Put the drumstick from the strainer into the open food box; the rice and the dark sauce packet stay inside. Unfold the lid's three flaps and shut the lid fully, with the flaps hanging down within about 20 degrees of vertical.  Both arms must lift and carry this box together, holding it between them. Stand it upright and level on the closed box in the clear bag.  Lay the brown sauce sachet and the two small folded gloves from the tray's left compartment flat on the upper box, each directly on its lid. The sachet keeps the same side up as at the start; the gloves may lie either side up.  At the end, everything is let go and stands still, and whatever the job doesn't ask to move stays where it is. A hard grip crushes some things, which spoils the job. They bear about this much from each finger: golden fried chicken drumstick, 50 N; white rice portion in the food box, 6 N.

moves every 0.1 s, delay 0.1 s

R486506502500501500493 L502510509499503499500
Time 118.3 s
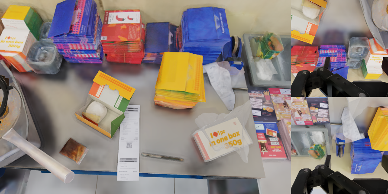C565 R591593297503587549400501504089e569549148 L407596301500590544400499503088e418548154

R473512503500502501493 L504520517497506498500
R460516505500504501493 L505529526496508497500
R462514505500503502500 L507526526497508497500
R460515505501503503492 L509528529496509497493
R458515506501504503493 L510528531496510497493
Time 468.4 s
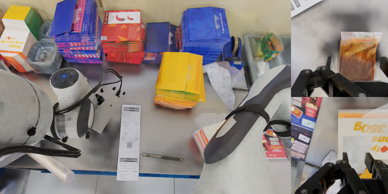C565 R585646292496598517406502466035e501566200 L446688307499600501456501410084e442530242

R499501501
hold
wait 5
R500499502
R501499502
R501498503
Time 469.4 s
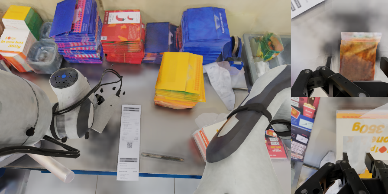C565 R585646291494598517406500466035e502564200 L446688307500600501456501410084e442530242

R501498503
R501498503
R501498502
R501499502
hold
hold
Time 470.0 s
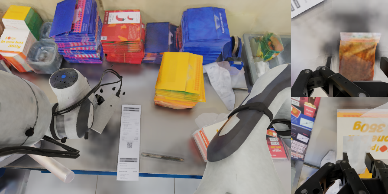C565 R585646292494598517406500466035e502564200 L446688307500600501456501410084e442530242

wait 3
R499511495 L501500498
R499522491498501500490 L503500496
R499529490 L503500497
R500532489 L503500497
R501529491 L502500498
R502526492 L502500499
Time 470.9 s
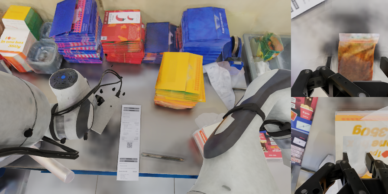C565 R584652291494599516406500466035e502563201 L446688306500600501456501410084e442529242

R503518494 L502500499500500501460
R503511494 L502500499500500501460
R503506495 L502500499500500501460
R503504495 L502500499500500501466
R503504495 L501501499500500501472
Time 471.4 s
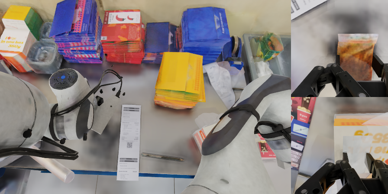C565 R584657291494599515406499466035e502562203 L446687306500600501456501410058e441529241

R503504495 L500501499500500501474
R502504495 L498501499500500501474
R502503496 L498501499500500501475
R501501498 L497501499
L497501499
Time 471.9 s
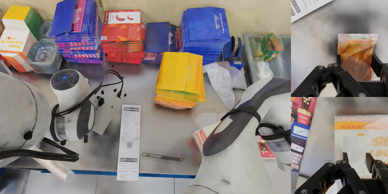C565 R585658290494599516406499467034e502562203 L447687306500600501456501410055e442529241

L497501500
L497501500
R499499500500500499518 L498501500
R499499500500500499518 L498501500
R499499500500500499518 L498501500
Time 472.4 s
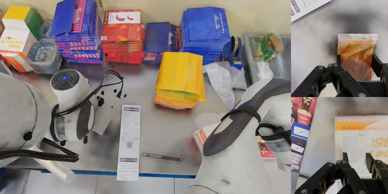C565 R585658289494599516406499467034e502562203 L447687306500600501456501410055e442529241

R499499500500500499510 L498501500
L498501500
hold
hold
hold
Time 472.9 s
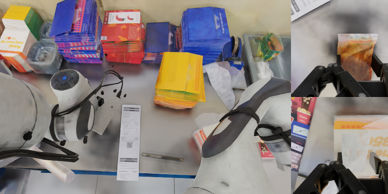C565 R584658290494599516406500466052e502562202 L447687306500600501456501410055e442529241

hold
hold
hold
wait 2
R501486499
R501476499
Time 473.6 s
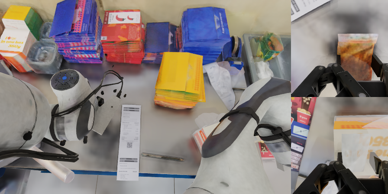C565 R584658290494599516406500467052e502563202 L447687306500600501456501410055e442529241

R500469499
R499471497
R499474497
R499477497
R499479497497499500500
